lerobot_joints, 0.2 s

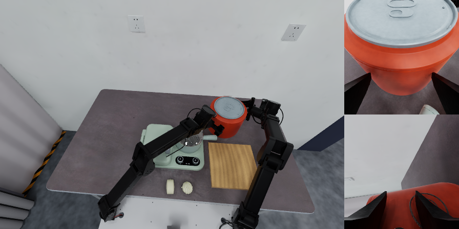R joints -21 138 116 -8 -65 64, 604 -366 174, 66 72 -21, -17 -13 -98, 42. L joints -49 142 137 -27 -1 0, 455 -202 184, 57 -63 -53, -74 -67 0, 88. Camera -81 6 877, 63 4 -77, 7 -100 1
{"right_j1.pos": -21.0, "right_j2.pos": 137.9, "right_j3.pos": 116.4, "right_j4.pos": -8.3, "right_j5.pos": -65.1, "right_j6.pos": 64.1, "right_grip.pos": 48, "left_j1.pos": -48.8, "left_j2.pos": 141.8, "left_j3.pos": 137.3, "left_j4.pos": -27.3, "left_j5.pos": -0.6, "left_j6.pos": 0.0, "left_grip.pos": 100}

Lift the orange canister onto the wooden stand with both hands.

{"right_j1.pos": -19.1, "right_j2.pos": 135.9, "right_j3.pos": 121.9, "right_j4.pos": -18.2, "right_j5.pos": -74.3, "right_j6.pos": 64.1, "right_grip.pos": 45, "left_j1.pos": -49.2, "left_j2.pos": 138.8, "left_j3.pos": 136.8, "left_j4.pos": -19.6, "left_j5.pos": -0.6, "left_j6.pos": 0.0, "left_grip.pos": 100}
